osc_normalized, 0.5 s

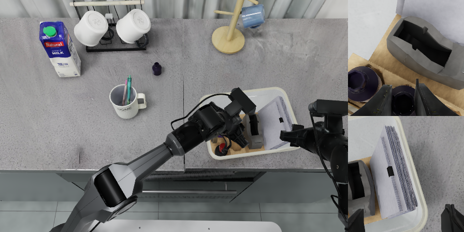R 269 -321 222, 61 -6 -79, -8 -100 1, 60. L 333 -174 106, 34 -49 -80, -81 -58 1, 17. Camera -3 8 849, 44 0 -90, 1 -100 1

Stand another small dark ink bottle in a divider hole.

[0.000, 0.000, 0.000, 0.000, 0.000, 0.000, -0.18, 0.003, 0.003, 0.002, 0.000, 0.000, 0.000, 1.00]
